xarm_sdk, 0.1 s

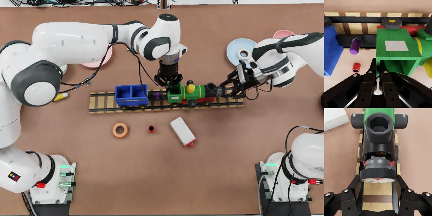R 362 -282 82, -4 64 -77, 100 6 0, 62. L 352 -10 120, -34 -2 -94, 5 -100 0, 7. Camera -94 16 1035, 36 1 -93, -1 -100 -1
right.set_servo_cartesian([362.0, -281.6, 82.0, -179.6, -40.0, 93.0])
right.set_gripper_position(600)
left.set_servo_cartesian([352.2, -10.0, 120.0, 180.0, 20.0, 2.8])
left.set_gripper_position(71)

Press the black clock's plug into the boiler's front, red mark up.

right.set_servo_cartesian([362.0, -279.3, 82.9, -180.0, -39.7, 92.7])
right.set_gripper_position(214)
left.set_servo_cartesian([352.2, -9.8, 120.0, 180.0, 20.1, 2.8])
left.set_gripper_position(1)
